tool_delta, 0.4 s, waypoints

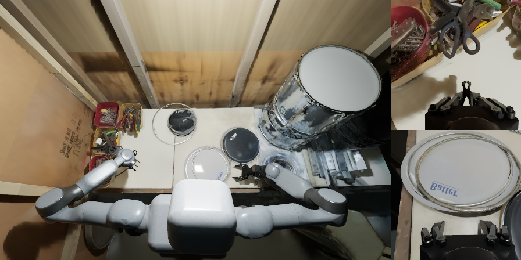R 251 1366 202, -61 79 9, 14 0 99, 70. L -446 1292 285, -28 94 21, 58 -1 82, 17. Camera 1381, -1 94 35, 100 1 0

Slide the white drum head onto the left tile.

R496498505500500500501 L500500500501500499483
